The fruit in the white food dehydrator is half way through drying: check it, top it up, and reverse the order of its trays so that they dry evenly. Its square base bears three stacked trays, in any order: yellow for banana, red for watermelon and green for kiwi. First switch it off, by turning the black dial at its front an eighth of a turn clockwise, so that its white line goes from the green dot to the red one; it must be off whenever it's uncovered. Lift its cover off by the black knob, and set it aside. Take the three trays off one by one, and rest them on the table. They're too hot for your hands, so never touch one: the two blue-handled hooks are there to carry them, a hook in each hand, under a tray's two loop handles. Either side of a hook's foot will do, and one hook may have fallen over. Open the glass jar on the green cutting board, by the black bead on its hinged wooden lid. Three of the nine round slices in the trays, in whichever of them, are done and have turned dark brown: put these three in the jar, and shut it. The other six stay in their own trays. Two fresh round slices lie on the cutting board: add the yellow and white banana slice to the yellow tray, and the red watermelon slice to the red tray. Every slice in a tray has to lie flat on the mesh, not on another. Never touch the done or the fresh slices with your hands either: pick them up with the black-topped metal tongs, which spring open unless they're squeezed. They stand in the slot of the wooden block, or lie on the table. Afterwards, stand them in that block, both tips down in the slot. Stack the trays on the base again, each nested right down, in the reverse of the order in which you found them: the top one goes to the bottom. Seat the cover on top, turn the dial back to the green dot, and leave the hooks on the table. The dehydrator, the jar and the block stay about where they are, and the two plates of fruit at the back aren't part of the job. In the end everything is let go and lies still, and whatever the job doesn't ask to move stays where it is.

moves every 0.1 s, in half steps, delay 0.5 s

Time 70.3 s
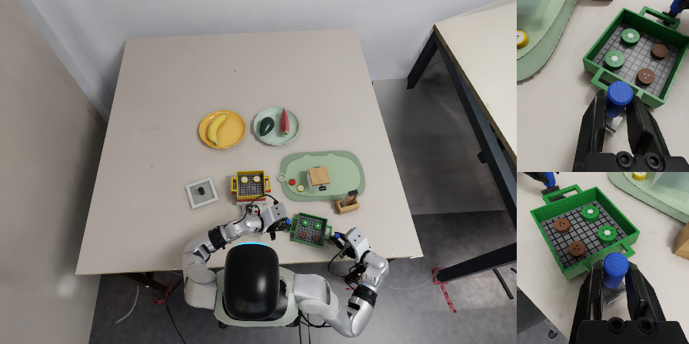C561 R562761326440545566573496568018e562736257 L524761336581555522524504403018e449738306

R449468546500490504490 L412450530498486498490
R432484561498488502490 L400448531496484496490
R413496572496484500490 L394448532494484496490
R407502577494482498490 L394446532496484496490
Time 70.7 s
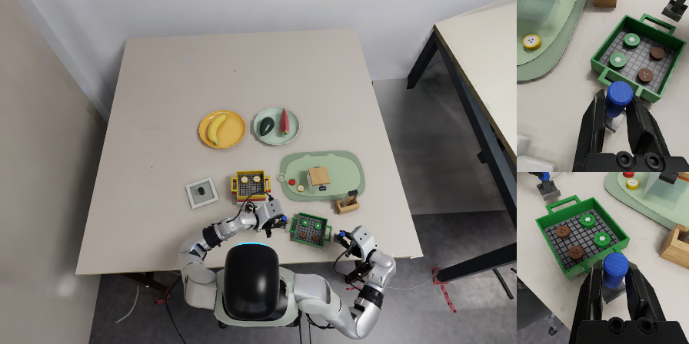C561 R564753326441546566573496568018e565732256 L520755337581554522524503403018e445736306

R403504579492482499490 L392446532496482496490
R405510579490484499490 L390444536496482494490
R407512577490484497490 L390444538496482494490
R409516577490486497490 L389442540498480494490
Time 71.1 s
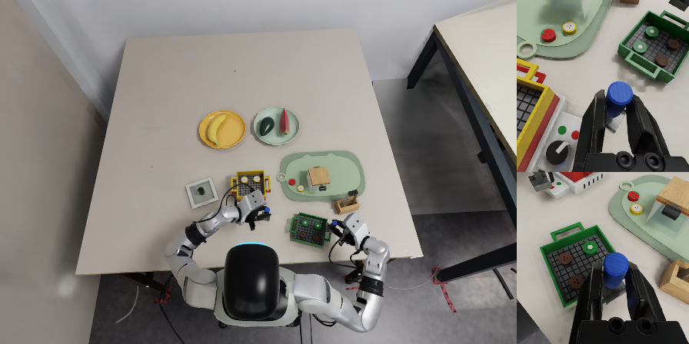C561 R555747334436545562568496573018e568730262 L504748342578555528533502406018e435730304

R409516579490484497490 L391454544498480494490e479468481
R410514581490484497490 L391464550496478494490e487474491
R421512574492486497490 L428510563498482496490
R432514563494488496490 L461548573500484500490
